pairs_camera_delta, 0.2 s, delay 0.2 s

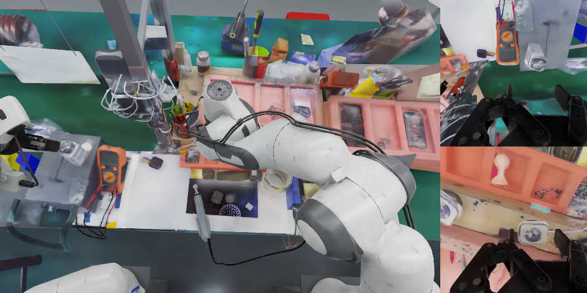R -15 -47 1092, -4 30 95, -97 22 -11, 62. L -450 -7 747, 4 10 99, -98 -20 6, 67. Camera 1075, 2 -39 -92

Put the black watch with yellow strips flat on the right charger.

R: position x=-25 y=+71 z=-63 rotation rx=+0.9 ry=+7.4 rz=+15.4 grip=+4 | L: position x=+0 y=+0 z=+0 grip=+1
